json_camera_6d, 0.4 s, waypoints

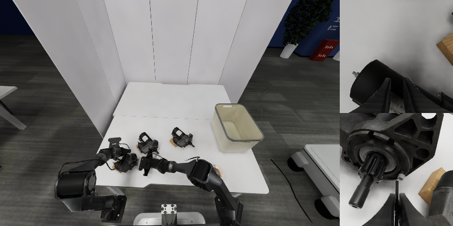R -190 323 872, -69 12 71, 17 -93 33, 3. L -334 263 875, -7 24 97, 100 -5 8, 13. Camera 913, 2 -69 -72
{"right": {"position": [-0.190, 0.323, 0.872], "rotation": [-0.701, -0.346, -0.624, 0.168, -0.930, 0.326], "gripper": 0.003}, "left": {"position": [-0.334, 0.263, 0.875], "rotation": [-0.071, -0.968, 0.240, 0.995, -0.053, 0.080], "gripper": 0.013}}

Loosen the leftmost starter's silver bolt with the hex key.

{"right": {"position": [-0.175, 0.352, 0.879], "rotation": [-0.533, -0.806, -0.257, 0.514, -0.550, 0.659], "gripper": 0.000}, "left": {"position": [-0.333, 0.273, 0.874], "rotation": [-0.074, -0.959, 0.275, 0.995, -0.054, 0.078], "gripper": 0.012}}
